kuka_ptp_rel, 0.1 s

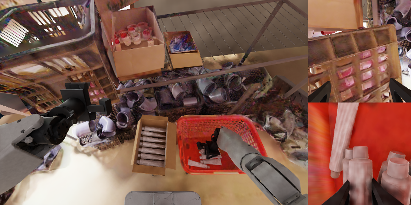R joints -24 -18 40 22 35 9 67, 387 -295 369, -43 23 -88, 90 1 -44, 26. L joints -20 73 -2 -141 -21 47 29, 457 281 987, 82 -7 -56, -57 -4 -82, 78. Torso joints -346. Base. Head 0 58. Camera 163 60 1421, 52 0 -85, 0 -100 0

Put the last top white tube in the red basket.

R: PTP_REL {A1 -0.05, A2 0.04, A3 0.00, A4 0.05, A5 -0.02, A6 -0.20, A7 0.03}
R: GRIP(34.1)
